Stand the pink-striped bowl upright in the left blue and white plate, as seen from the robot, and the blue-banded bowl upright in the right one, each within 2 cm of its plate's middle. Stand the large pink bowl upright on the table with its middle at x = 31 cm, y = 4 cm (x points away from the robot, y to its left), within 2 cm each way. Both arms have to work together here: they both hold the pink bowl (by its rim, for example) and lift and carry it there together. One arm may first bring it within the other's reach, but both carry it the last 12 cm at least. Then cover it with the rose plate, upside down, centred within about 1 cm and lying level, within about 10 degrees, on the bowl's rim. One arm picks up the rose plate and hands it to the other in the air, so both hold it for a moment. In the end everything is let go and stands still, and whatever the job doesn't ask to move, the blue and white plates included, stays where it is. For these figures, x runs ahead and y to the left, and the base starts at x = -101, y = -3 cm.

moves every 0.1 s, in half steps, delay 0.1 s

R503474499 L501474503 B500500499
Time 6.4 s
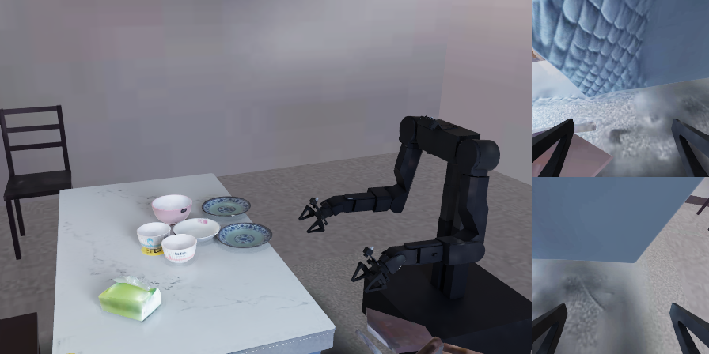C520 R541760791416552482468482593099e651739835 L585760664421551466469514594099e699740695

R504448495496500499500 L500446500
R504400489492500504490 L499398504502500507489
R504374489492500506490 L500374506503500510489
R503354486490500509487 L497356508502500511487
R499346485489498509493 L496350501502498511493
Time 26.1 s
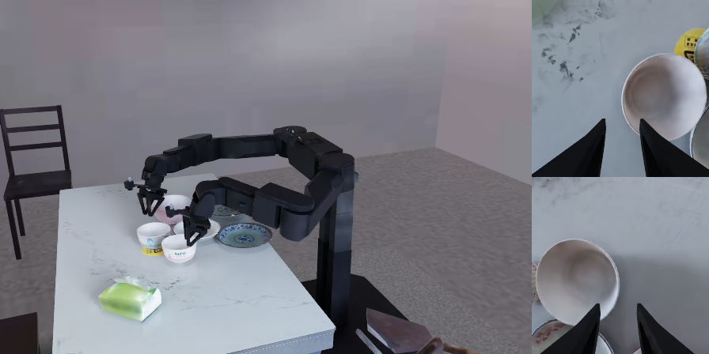C520 R396690664484593467432514572035e436646751 L438691615463593501468486594034e524646584

hold
hold
hold
hold
hold
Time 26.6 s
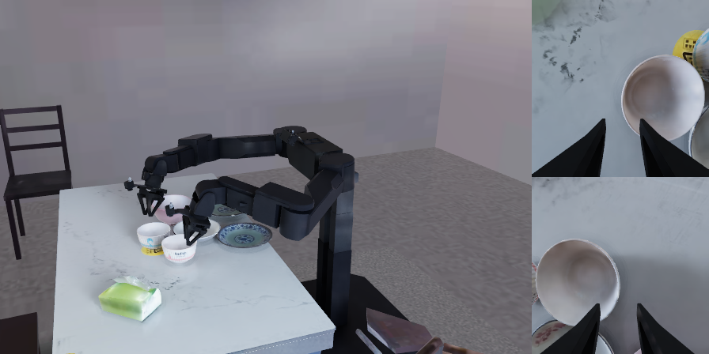C520 R396690664484593467432514572035e436647750 L438691615463593501468486594034e524646584

hold
R497528490 L487524502
R494556483 L476550502
R494570481 L475566506
R494576487 L480576514503502492500
R492552493 L486556521503504492500
R494532498 L490540516
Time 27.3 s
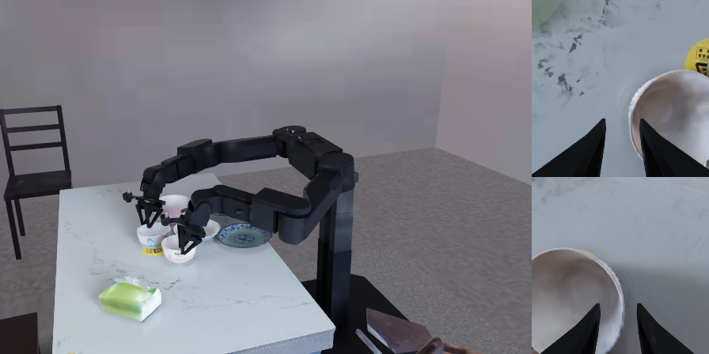C520 R394701659484593466432514572035e436650746 L433699613462593500467486593034e522649585

R497518501 L495526515
R499516502 L498524516
R501514503 L498520518
R502514501 L498520518
R501514503 L498520518
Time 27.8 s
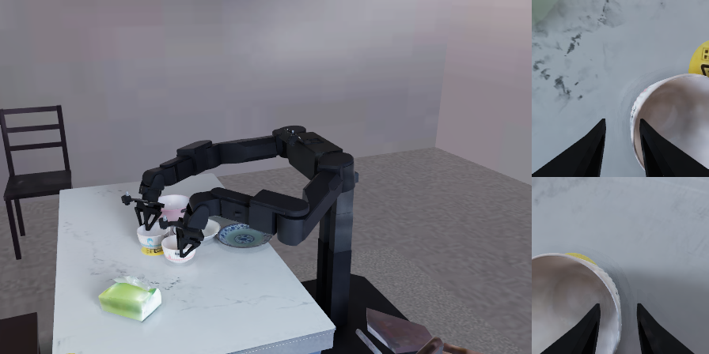C520 R394702659484593466432514572035e436652745 L433700612462593500466486593034e521650585

R504514501 L499520521
R502510501503500499465 L498514516501502498465
R500504500502500501465 L500506506500502500465
R500500500500500500480 L501502503500502500480
hold
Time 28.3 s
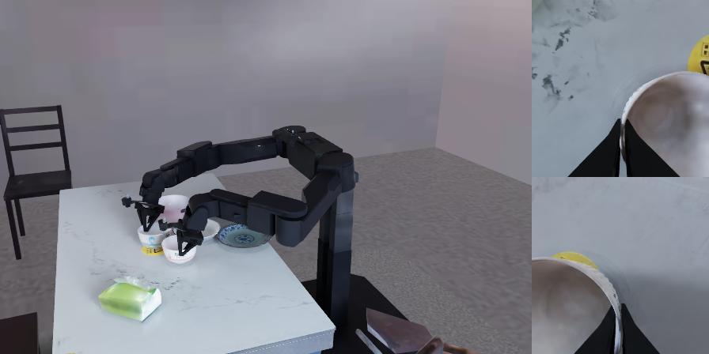C520 R394703659484593467432514572005e436652745 L433702614463593501468486594004e520651586

hold
hold
R499476502 L501478503
R500452500 L501456503
R499412497 L513424511499508502496
R495370496 L522396521498514506496
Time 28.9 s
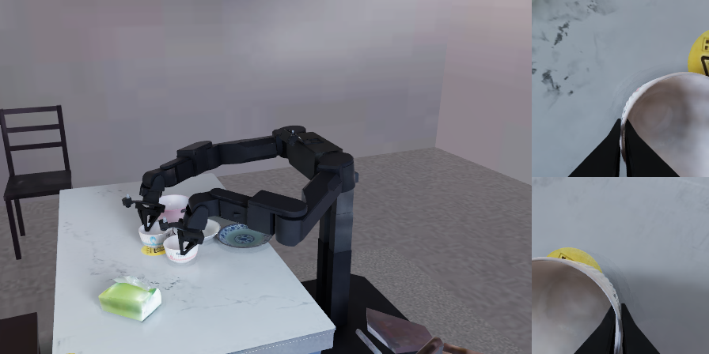C520 R395701660486594470432513572005e436650746 L435700615468595503468487594004e521650585

R502366505494492506496 L534410536497522509496
R515390516494486504496 L546446536498526510497
R525422526497484501496 L555478537501526504497
R529446538497478503496e500456559 L558482540499526504497
R540456542494472504496e500460570 L559480547500528506497
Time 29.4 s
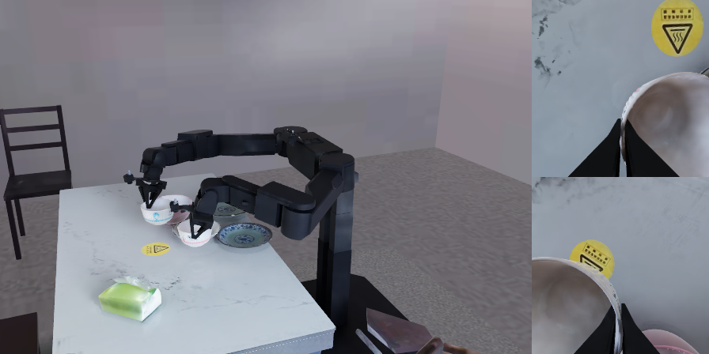C520 R398682664489594467426515566005e436640751 L443691624467594508486487598004e525645583

R535468549500474506496 L556482544501528504497
R539480546499474502496 L558482540501526504497e538482488
R545482540497472501496 L559488543501526504497e536482490
R546484542497472501496e508476560 L564490540496526505497
R542486547497474501496e510472561 L561484543498524506497
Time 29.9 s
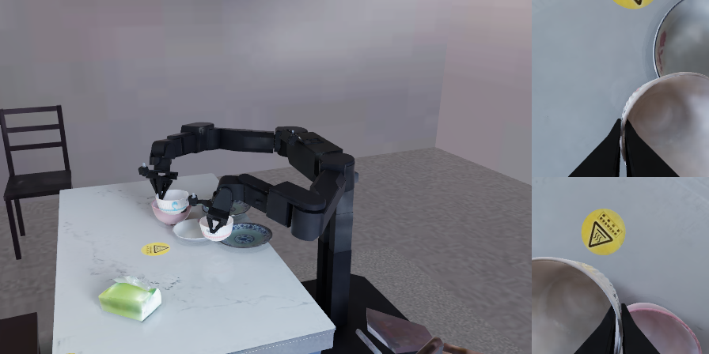C520 R409679675498593463412516545005e436637766 L459692636470594517511486598003e533644581

R538486552500474506496 L562486546499526504497
R544484548497474503496 L562488546498526506497
R530484528497484501496 L539486527500516506497
R533488531497482501496e512474536 L540500525501516504497
R546492542497474501496e516474549 L543514528501516504497
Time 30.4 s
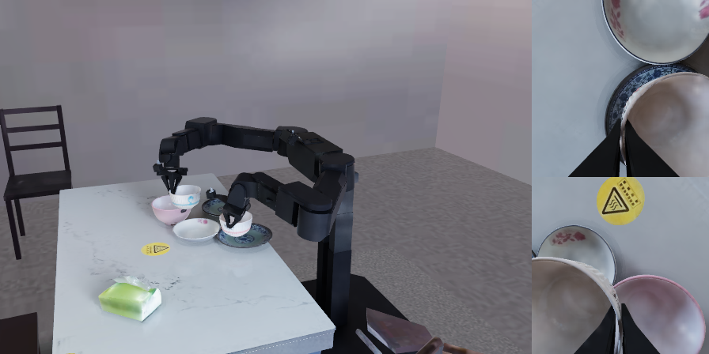C520 R416680684505593463405516528005e438635779 L469692646472593522528486595003e536645580

R542492556502476505496 L549518530499516502497
R540496555499476502496 L536526519500510500497
R549500552497472501496 L513526505
R549504552498474499496e520486550 L510526497
R548510554500476500496e520486550 L508512496
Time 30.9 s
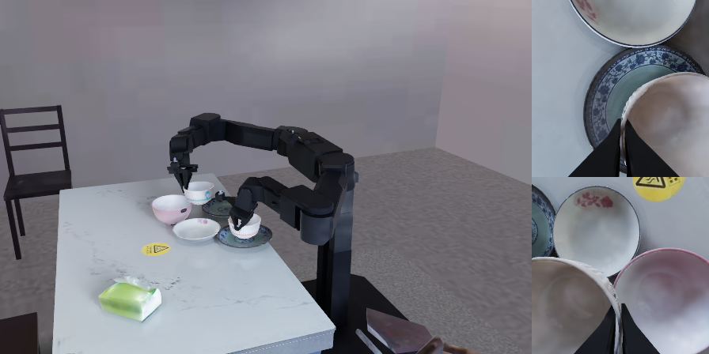C520 R427682697512593464401515505005e441633789 L475698650474593525535485592003e537647579

R548514556501476503496 L506500496
R551506553497474503496 L504494495
R548512556499474502496 L504494495
R550518556500474500496e523496547 L504494495
R552524557500476500496e522496544 L503494497
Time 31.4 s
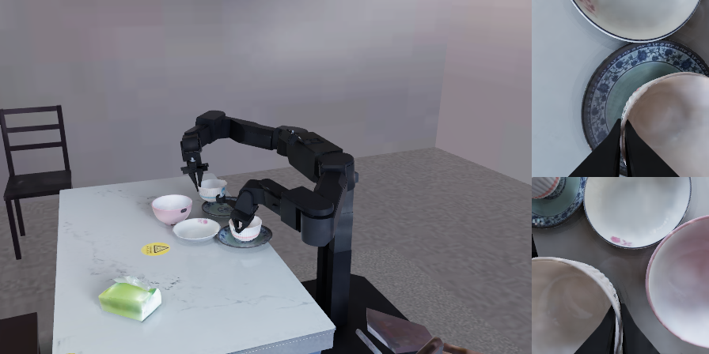C520 R437685708518593467402514486005e445634799 L476699650474593525535485593003e537647579

R532514541501486503496 L500496500
R525506526499488504496
R522514523499486504496
R527520525498486499496
R523522525500492500496
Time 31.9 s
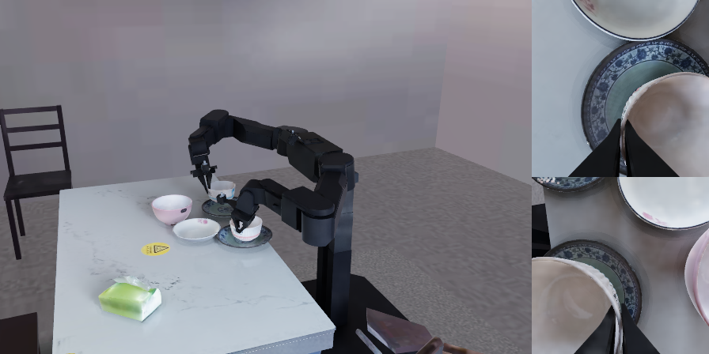C520 R445691717522593471405514472005e448635805 L476699650474593525535485592003e538647579

R520520520500494500496e508496514
R517508512498494499496e506490506
R507508511
R499500502
R501504503
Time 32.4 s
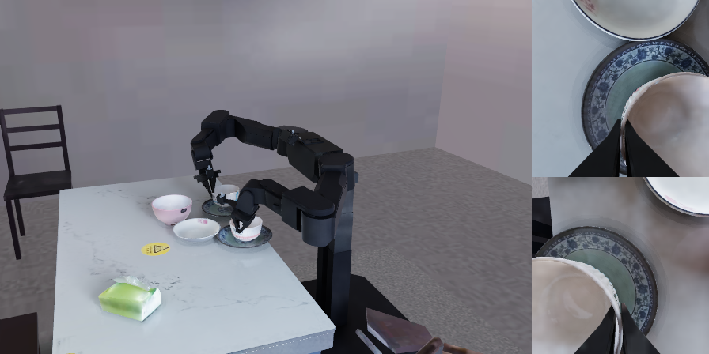C520 R447696720524593472406515469005e449636807 L476699650474593525535485592003e538647579

R503508503
R505510504
R506514506
R506508506
R507502505
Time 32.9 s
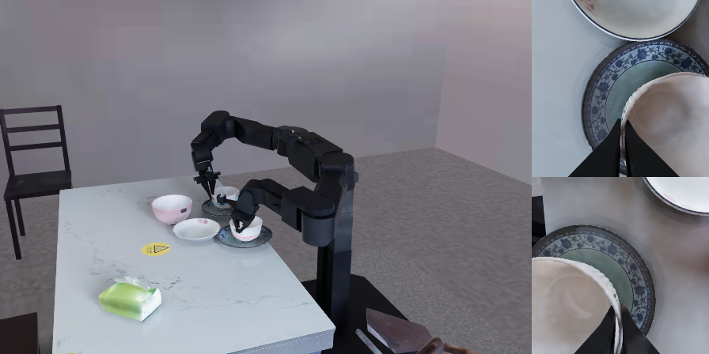C520 R447698720523593471406514469005e449636807 L476699650474593525535485592003e538647579

R505500504
R505500504
R505500504
R505500504
R504500501
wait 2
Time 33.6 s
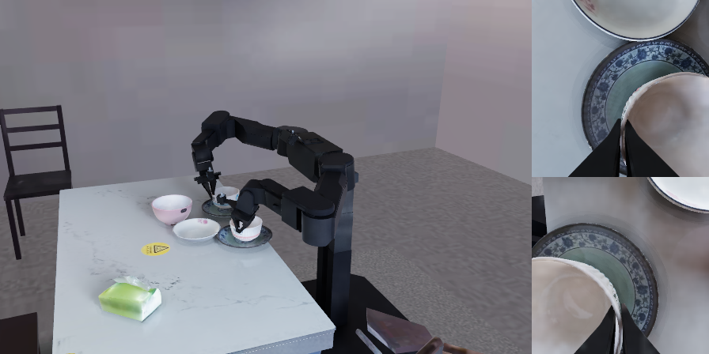C520 R447698720523593471406514469005e449637808 L476699650474593525535485592003e538647579

hold
R502510501 L500504500
R503520503 L501510503
R505524504 L501512504
R504524506 L502516505
R501514503 L504514508
R501508503 L505510508
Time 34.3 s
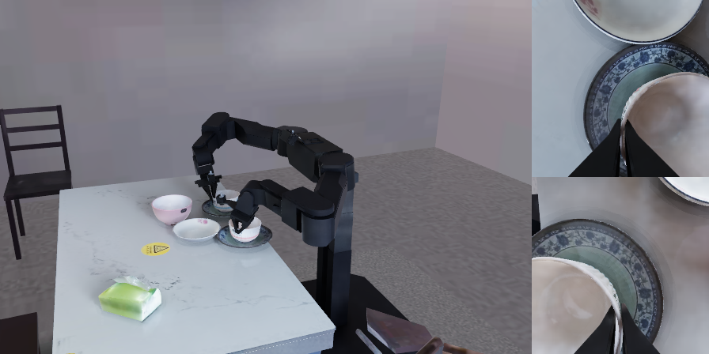C520 R448702720523593470406513468005e449638808 L476700650472593524535486593003e538648579

R501508503 L504506508
R501508503 L504506508
R501508503503500499528 L504504508501504498529
R501508503503500499528 L504506508501504498529
R500506500503500499522 L502506505501502498522
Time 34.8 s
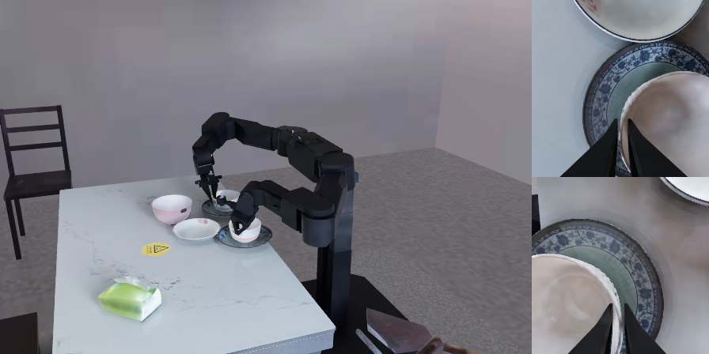C520 R448702721523593471406513469019e449638808 L476700650472593524535486593019e537648579

L503504503
R496498499
R496498499
hold
R492474505 L508478495
R484450513 L515454488
R469424514496510501500 L493424495501494504500
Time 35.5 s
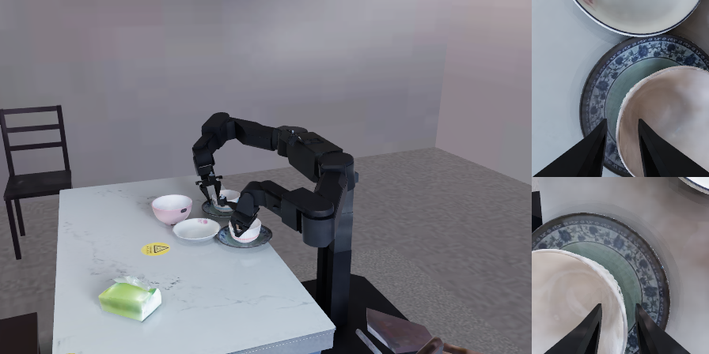C520 R449702722525593473407515467032e449638808 L478700650476594525536485592031e537647579

R454418515495522502500 L467398497498484510500
R454440509497528503500 L444422518501482509500
R460462498497530503500 L428452540503484510500
R470476495496528501500 L423472542502482505500
R479480499496520501500 L442472524502486505500
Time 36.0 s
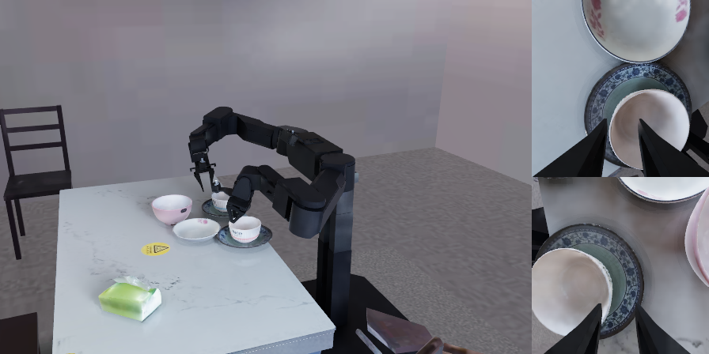C520 R442690723520593469403515483032e452632811 L471688653471593522522485596031e530642582

R480478501496520501500 L440474523502486505500
R477476498496524501500 L430478523502478505500
R474474497496526501500 L418478538502478505500
R484478496496518501500 L440478529502486505500
R484480496497518503500 L440480523502484505500
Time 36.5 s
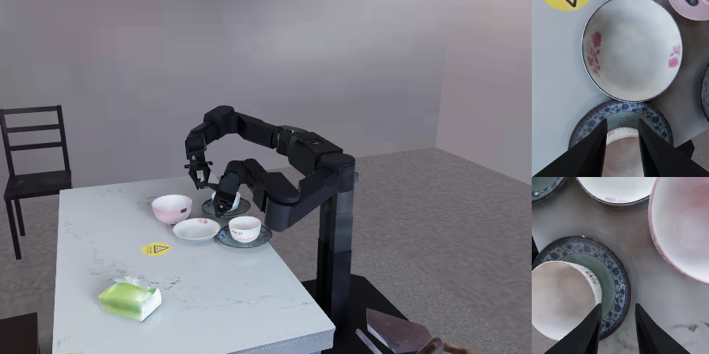C520 R436688723515593465401516502032e454631813 L458687661468593519509483598031e513642590

R480480497496524501500 L430480523502478505500
R482480496496524501500 L417482540505478504500
R490484498497516501500 L441484532503486503500
R490484498496516501500 L442486524503484503500
R484484496496522501500 L433488525503478503500
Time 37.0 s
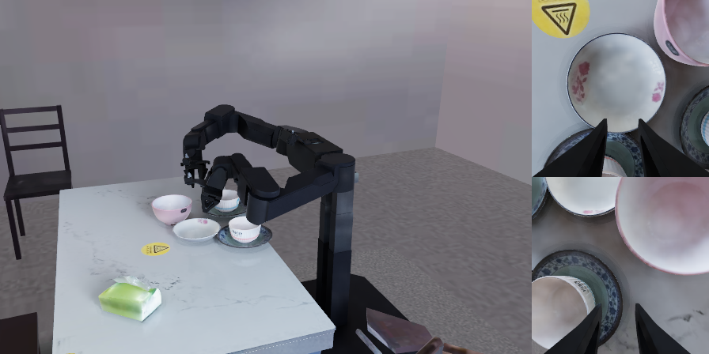C520 R431686722507592462404516521032e454630813 L445686667464592515494482598031e498642601

R482484498496524501500e506486502 L419490536505476504500
R491484497497514501500 L441490532503484503500
R490490498500516500500 L445498522504482501500
R485494495498524499500 L433500525504476501500
R486492493496524499500 L425502536506476500500
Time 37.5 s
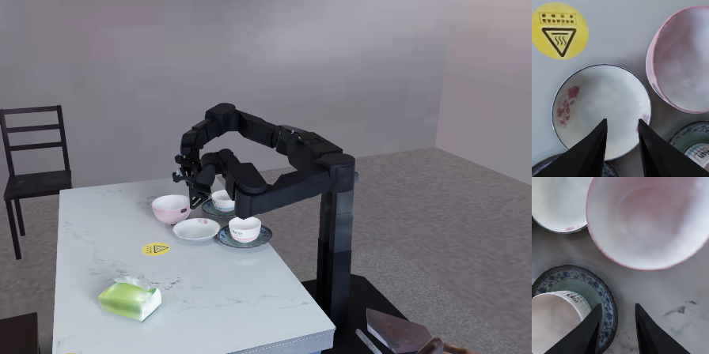C520 R426685722500592460409517538032e455629813 L432685674460591510480481596031e490643610

R482490491496528499500 L436502536506482502500
R474492488498534499500 L444504520504480501500
R475492487498534499500 L466504507503486499500
R476494485498534499500 L482498504503494499500
R475494487498536499500e487508483 L491494497
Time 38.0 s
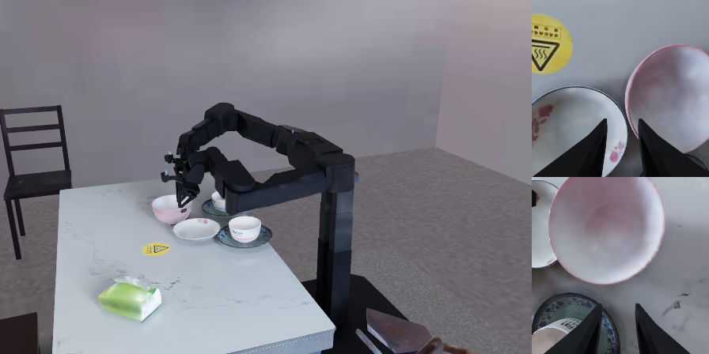C520 R418685721488591461428519567032e453628811 L421687680459591507470479593031e482645621

R475494487496536501500e483512481 L491494495
R476502483494532498500 L491494497
R485512488498528495500 L491494497
R485506488499522497500 L494494498
R486502491499518497500 L497496501
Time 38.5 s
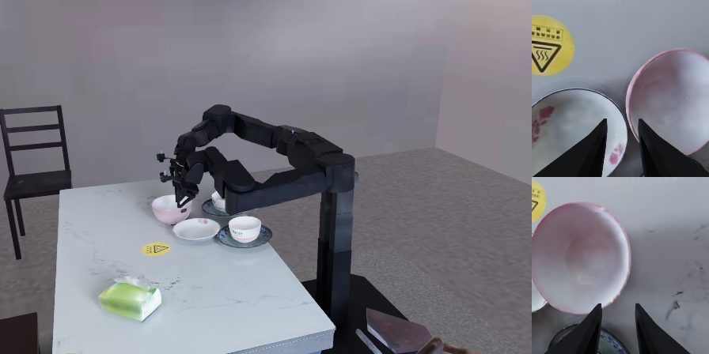C520 R411685719476590464450520584032e450630806 L420686680459591507468478592031e482645621

R483502494497518497500e486524486 L497498501
R483504494497518497500e485530488
R481506493498518499500
R489502494498512499500
R489500494498512499500
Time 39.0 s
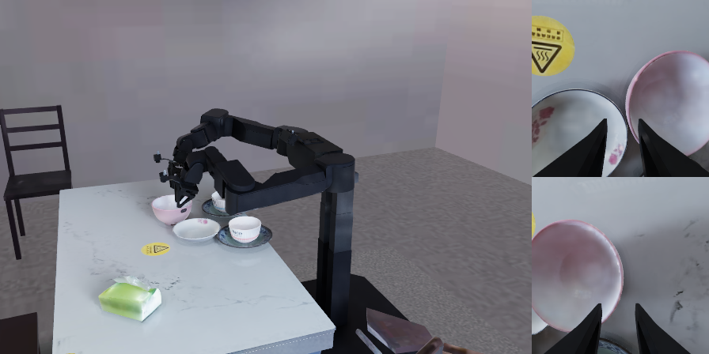C520 R408686719473590467461521590032e448633804 L420686680459591507468478592031e482645621

R486504497499516497500
R492506493499510497500
R496502492e493518495
Re497516501
R498504499
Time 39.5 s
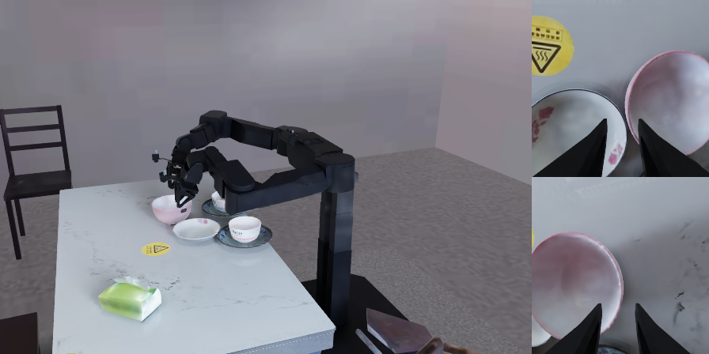C520 R406685718470590469468521592032e446635802 L420686680459591507468478592031e481646622

hold
hold
R493528495 L489520507
R487556489 L477542511
R487568484 L479562511
R488556481 L483566506
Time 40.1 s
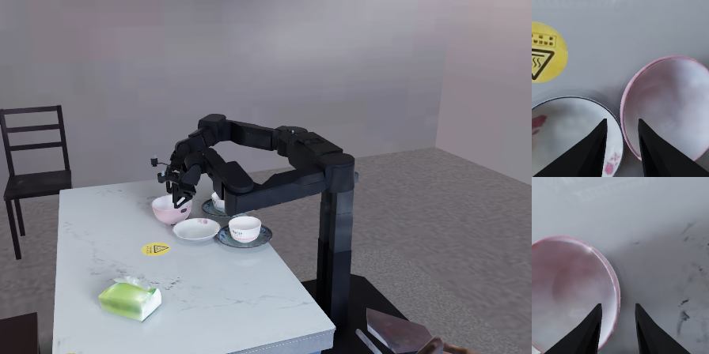C520 R405694717471590469470522593032e445639800 L416691682457590508469478592031e480648623

R487532484 L487546500
R488522491e495524492 L494534500
R492512497e496518499 L498520499
R499506496 L503516499
R499498497 L503512499
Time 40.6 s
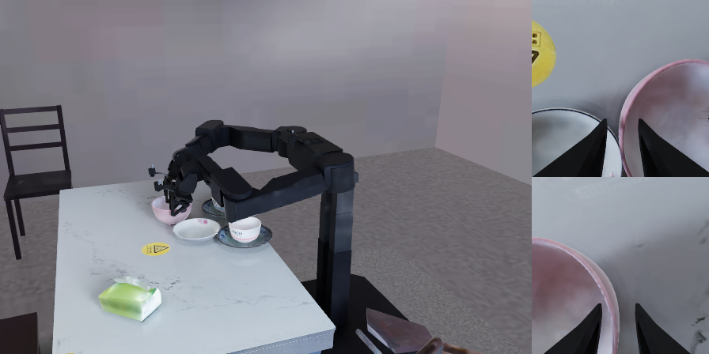C520 R403699715471591469470522593032e443644798 L414696682458590508468477592031e479653625

R497496497 L504512499
R497496497 L504512499
R497498497 L504512499
R499498497499498502468 L502510501500500500468
R498498499499498502468 L503506499500500500468
R500500500500500500482 L504504501500500500483
R501502503501500498495 L501502496500500500495
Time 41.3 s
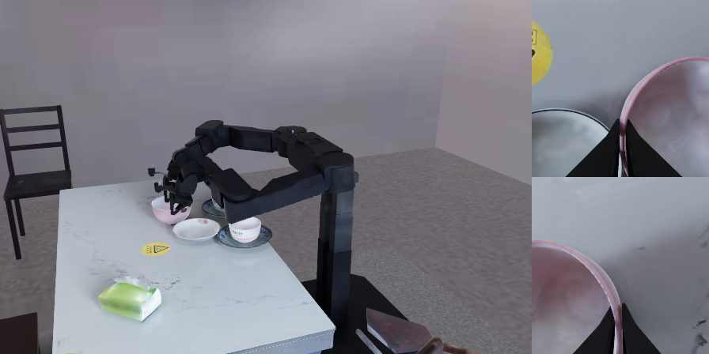C520 R402699714470590468469522592006e443644798 L414697682458590508469477592005e479654625

R502502501501500498495 L501502496500500500495
R501500503500500500495 L501502496500500500495
R502478501 L502480501
R502456501 L502458501
R499424491 L497424490
R490396479496500505495 L491398478
R489416449495500507495 L486416450497498508495
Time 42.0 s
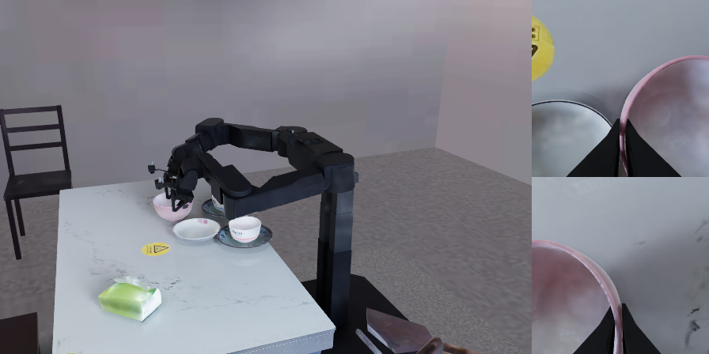C520 R404693715473592470469521593006e443641796 L415691683460591509469477592005e480650625

R489454424496500505495 L488454423
R494480423 L492482423
R494482421 L492484423
R493484421e481508429 L493484421
R493484421e483510430 L491484420
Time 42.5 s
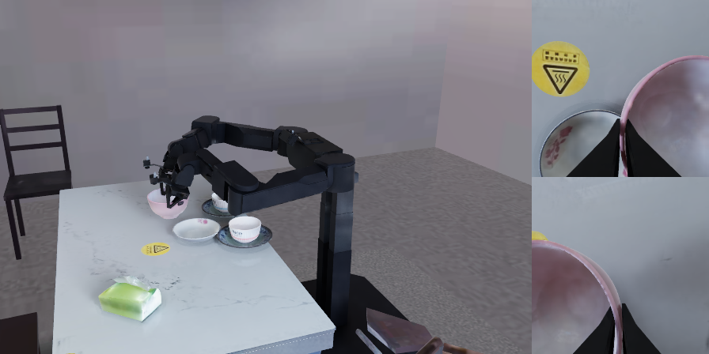C520 R402686701472591470469521593006e439636784 L414685669459591508469477593005e485644616

R491482418 L491484420
R493484421 L491484420
R494482423 L490482422
R493482421 L491482420
R492482418 L490482417
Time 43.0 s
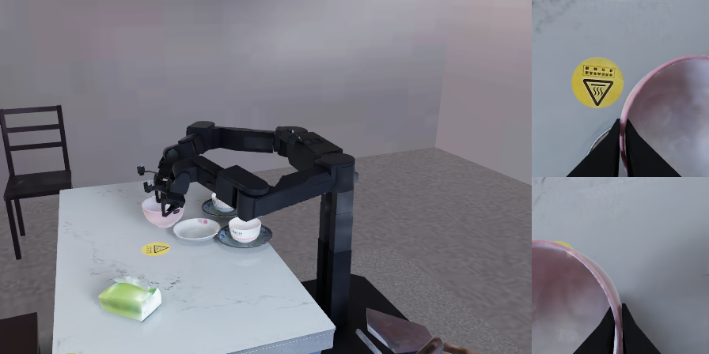C520 R401686683473591470469521593006e436637767 L413685651459591508469478593005e493643606

R493482421 L492482418e530498470
R493486421 L491486420e527502472
R489488424 L489492424
R493492427 L493492425
R495510449e504524455 L495510449
